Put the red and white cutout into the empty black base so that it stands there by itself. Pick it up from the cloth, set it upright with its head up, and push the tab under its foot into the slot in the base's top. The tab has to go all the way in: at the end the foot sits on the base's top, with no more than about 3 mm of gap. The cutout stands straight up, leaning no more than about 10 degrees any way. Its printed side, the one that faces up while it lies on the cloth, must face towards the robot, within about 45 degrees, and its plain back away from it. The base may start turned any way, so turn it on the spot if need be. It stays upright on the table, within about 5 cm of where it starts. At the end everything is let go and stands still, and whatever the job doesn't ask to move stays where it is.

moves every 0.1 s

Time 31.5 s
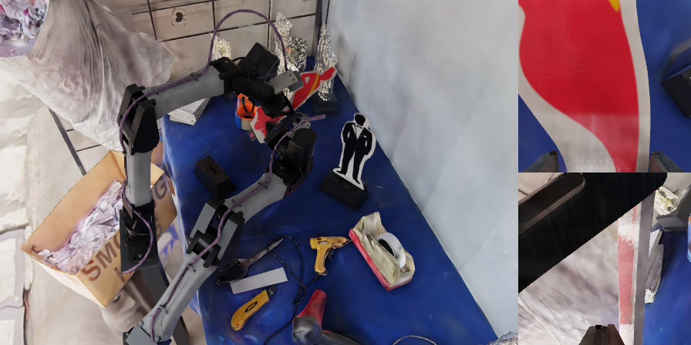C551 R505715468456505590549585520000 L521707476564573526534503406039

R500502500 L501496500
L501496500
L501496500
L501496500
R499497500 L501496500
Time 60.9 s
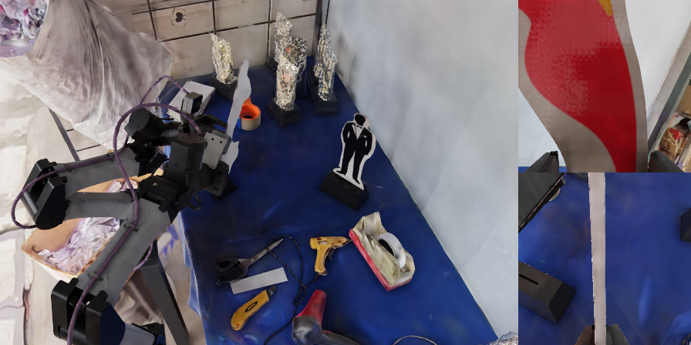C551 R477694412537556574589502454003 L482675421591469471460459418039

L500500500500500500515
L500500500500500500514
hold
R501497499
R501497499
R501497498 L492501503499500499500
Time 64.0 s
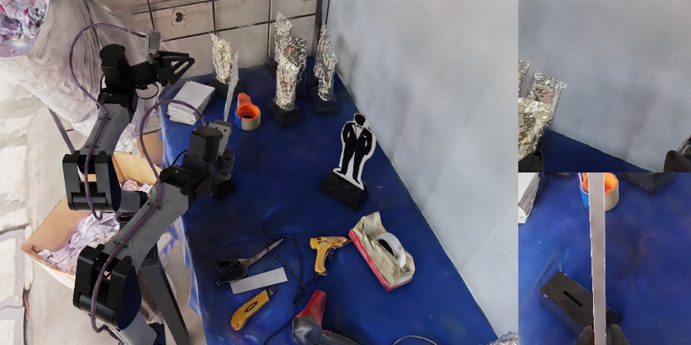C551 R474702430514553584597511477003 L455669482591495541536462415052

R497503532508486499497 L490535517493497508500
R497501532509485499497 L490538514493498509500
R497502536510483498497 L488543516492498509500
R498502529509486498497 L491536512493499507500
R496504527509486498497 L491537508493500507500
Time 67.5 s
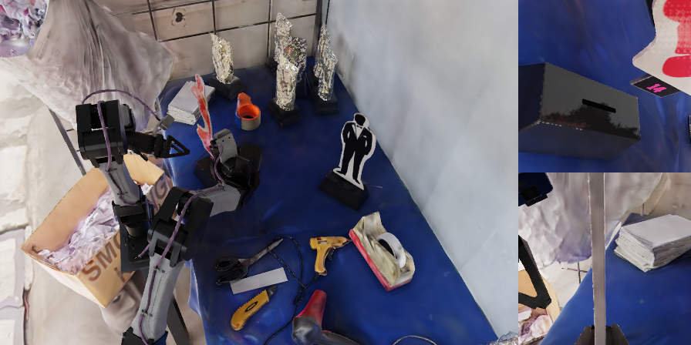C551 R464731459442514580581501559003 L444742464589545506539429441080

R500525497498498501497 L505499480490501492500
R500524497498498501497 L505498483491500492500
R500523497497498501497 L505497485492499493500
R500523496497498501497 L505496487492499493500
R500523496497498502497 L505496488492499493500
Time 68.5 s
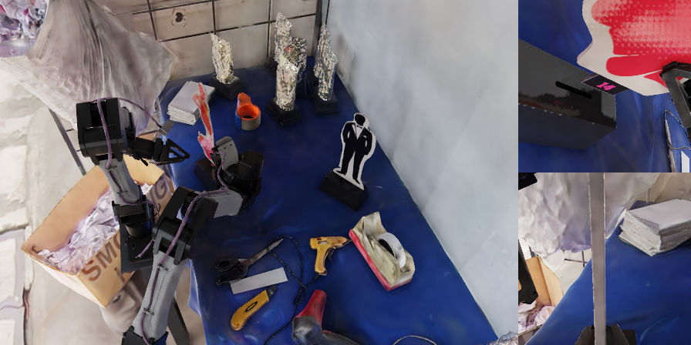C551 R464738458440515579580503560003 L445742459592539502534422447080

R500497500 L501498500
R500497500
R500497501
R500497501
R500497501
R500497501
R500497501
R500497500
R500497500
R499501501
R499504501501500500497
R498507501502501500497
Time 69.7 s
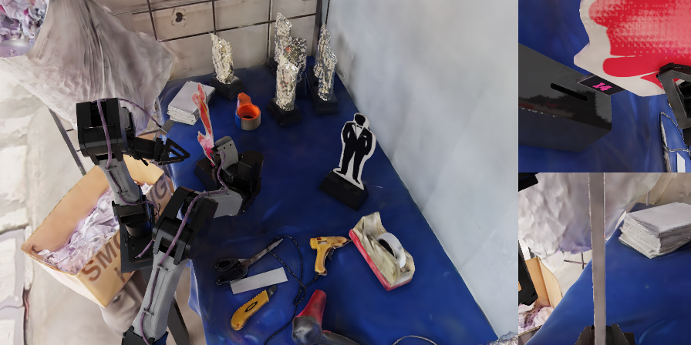C551 R464738458440514579580501560003 L445742459592538502533422448080

R497510501
R497512500
R498515501500501501497
R498518501
R498518501
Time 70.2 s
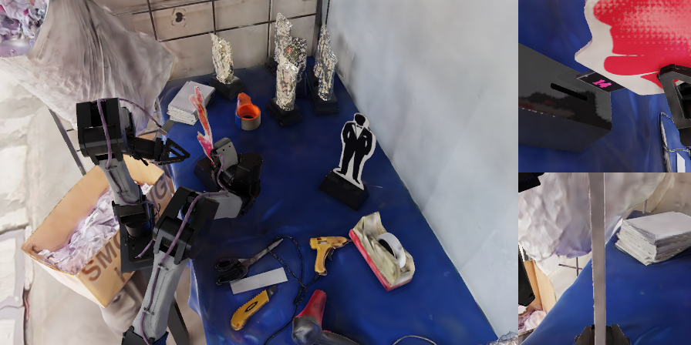C551 R464738458441512580580497560003 L445742459592538502533422448080

R499516501498502502497
R499513501498502502497
R499511502497502502497
R499512502497502502497
R500512502497502502497
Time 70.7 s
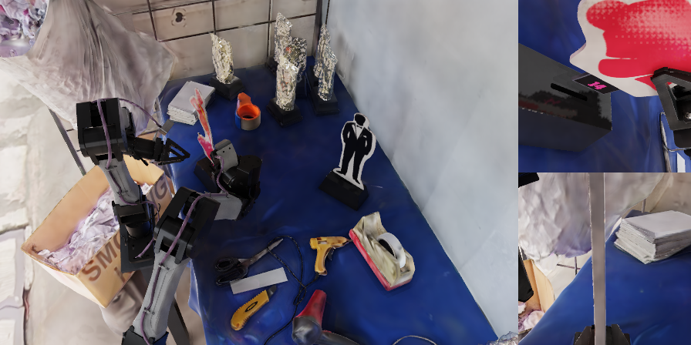C551 R464739458441511580581497559003 L445742459592538502533422448080

R499511501497501502497
R498509501497501502497
R498504501
R498501501
R498499500
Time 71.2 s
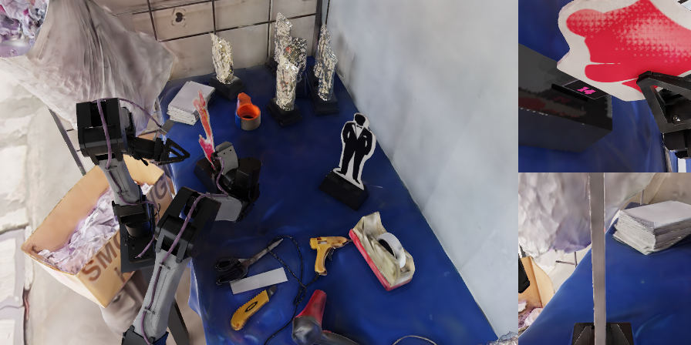C551 R464742458442512581581500558003 L445742459592538502533422447080

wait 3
R499501500
R499503500
R499503500
R499502500
R499503500
R499504500
R500504500
R500504500
R500503501
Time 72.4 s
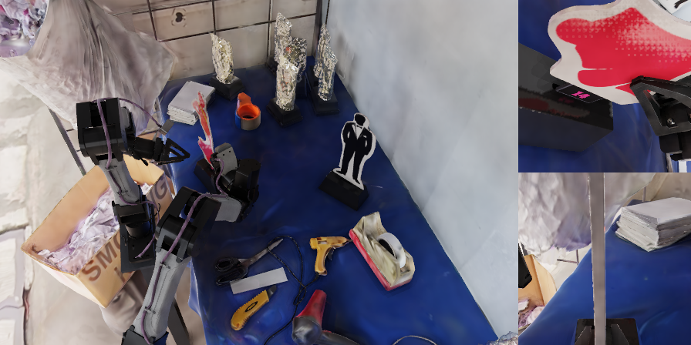C551 R463744458442513581581501558003 L445742459592538502534422447080

R500502501
R500502502
R501503502
R501504502
R501504502
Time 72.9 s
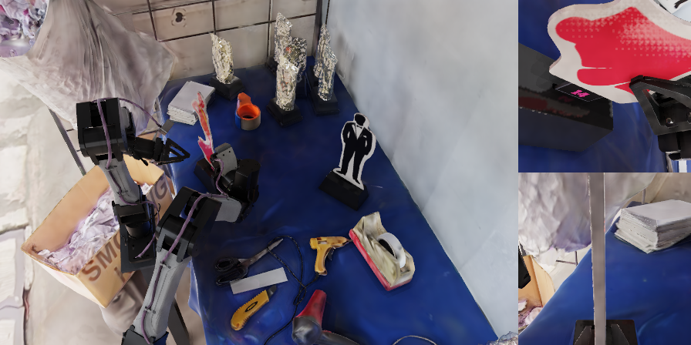C551 R463744458442512581581500558003 L445742459592538502534422447080

R501504501
R500503501
hold
hold
hold
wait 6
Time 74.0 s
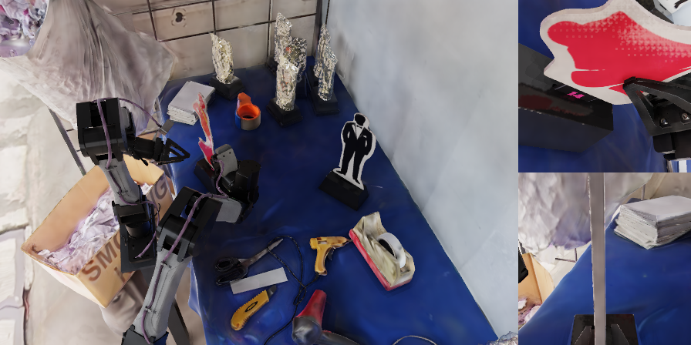C551 R463745458442513581581501558003 L445742459592538502534422447080

hold
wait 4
R501502500
R501505500
R501507500
R501509500
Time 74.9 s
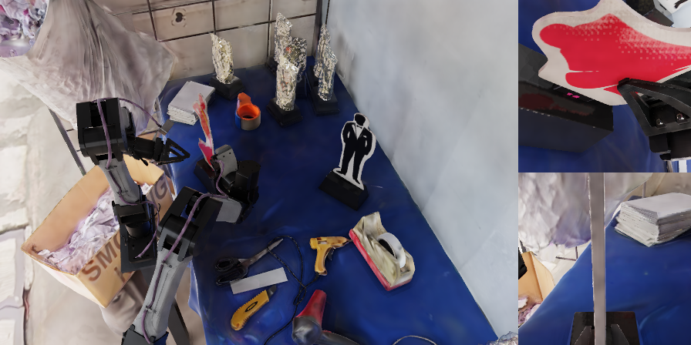C551 R463747459442513581581501558003 L445742459592538502534422447080

R501508500
R501508500
R501504500
hold
R501501499
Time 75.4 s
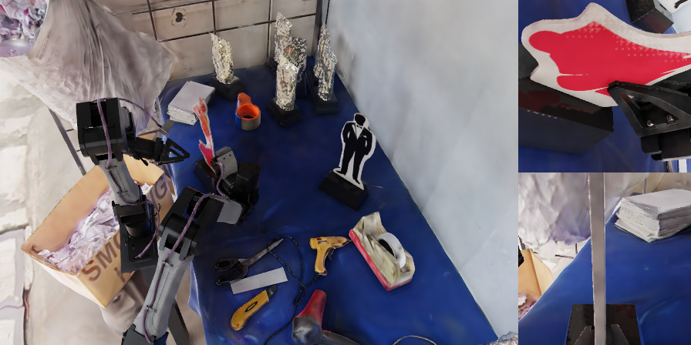C551 R463748459442513580581501558003 L445742459592538502534422447080

R501500499
R500500499501500499540
R501500499501500499540
R501500499500500500531
R500500499500500500506
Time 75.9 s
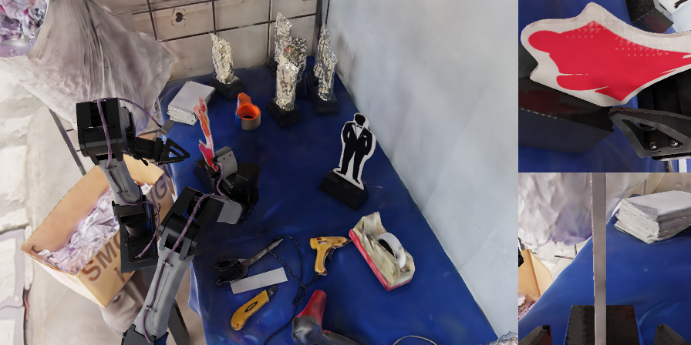C551 R463748459442512581581500558045 L445742459592538502534422447080

hold
hold
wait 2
R506500492
R511499486
R515498479
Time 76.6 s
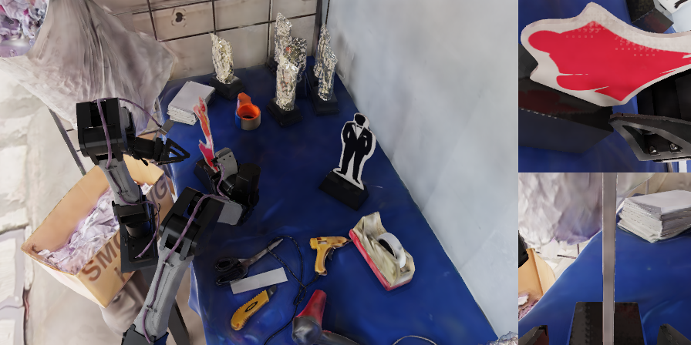C551 R463749457441513580581501559046 L445742459592538502534422447080

R519496476
R518490477
R514484481
R508480484502499498500
R506481487502499498500
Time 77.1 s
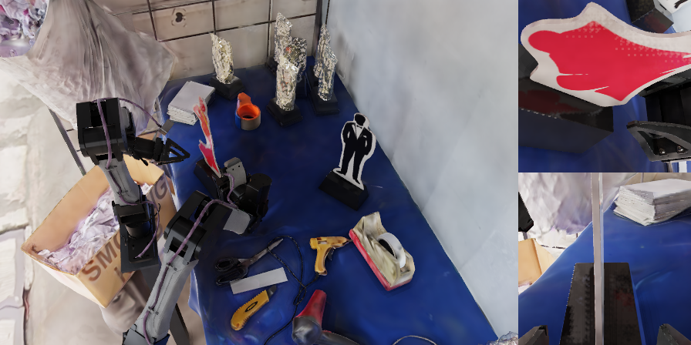C551 R469751450442513580581501558046 L445742459592538502534422447080

R504483489
R505487489
R505488488
R506487488
R507485488
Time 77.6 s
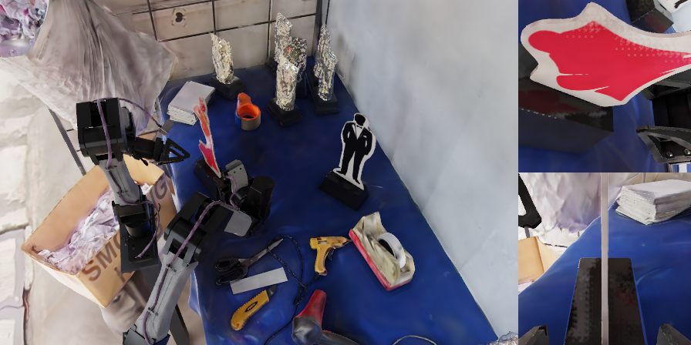C551 R471750448442513580581501559046 L445742459592538502534422447080

R505485491
R503486493
R501487494
R501488495
R501487495
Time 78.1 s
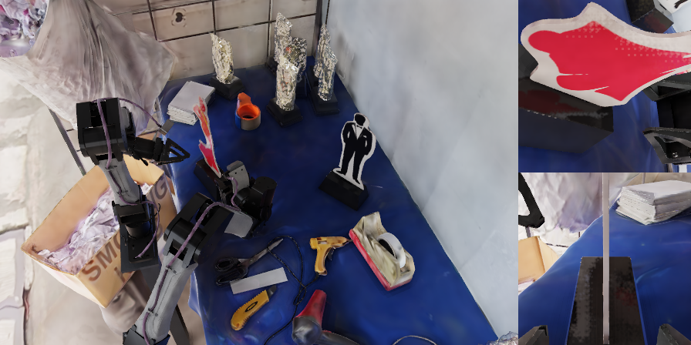C551 R471749446441513580581501559046 L445742459592538502534422447080

R502488497
R502492498
R501499498
R500503499
R499503499
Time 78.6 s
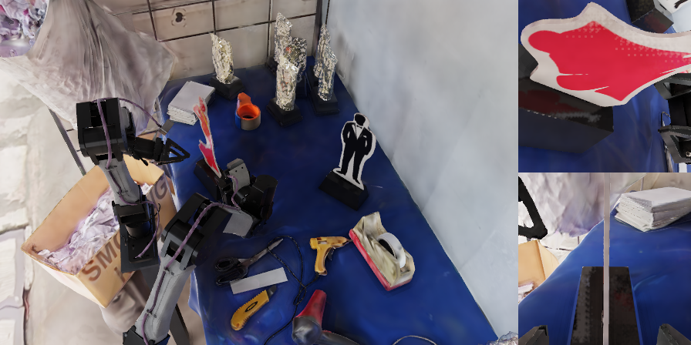C551 R472746446442513580581500559046 L445742459592538502534422447080

hold
hold
hold
hold
hold
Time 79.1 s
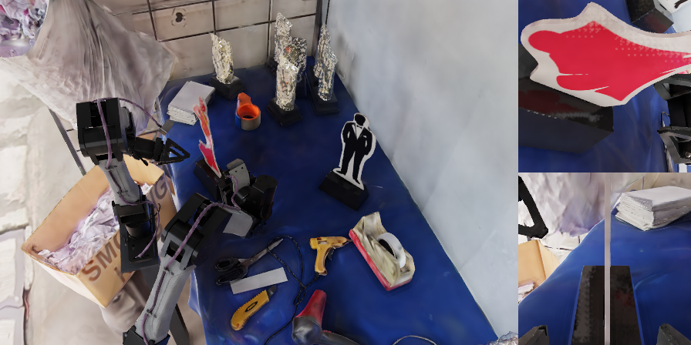C551 R472746446442513580581500559046 L445742459592538502534422447080

hold
hold
hold
hold
hold
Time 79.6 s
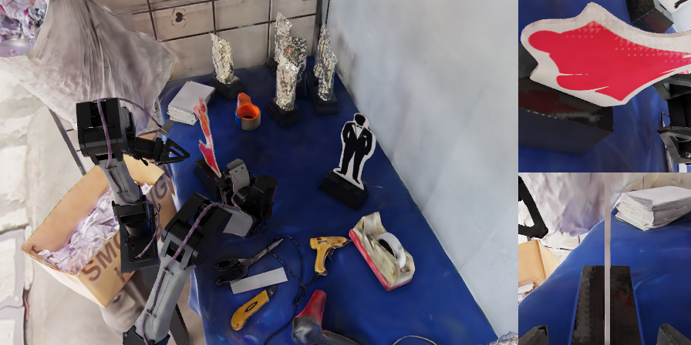C551 R472746446442513580581500559046 L445742459592538502534422447080

hold
hold
hold
hold
hold
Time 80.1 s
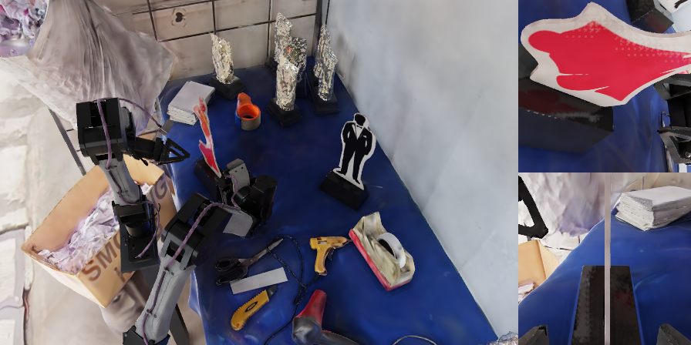C551 R472746446442513580581500559046 L445742459592538502534422447080

done
